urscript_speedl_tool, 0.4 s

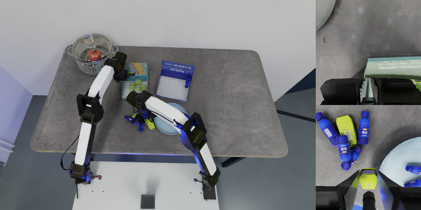R -35 908 394, 7 100 6, 87 -9 48, 31. L -196 923 671, 0 94 34, 100 0 2, 2. Camera 981, 2 88 47, 100 -2 0

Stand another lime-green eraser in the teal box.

speedl(in_tool([0.199, 0.057, -0.025, -0.34, 1.62, 0.55]), a=5) # right
rq_move(201) # right
speedl(in_tool([0.000, 0.000, 0.000, 0.00, 0.00, 0.00]), a=5) # left
rq_move(254) # left
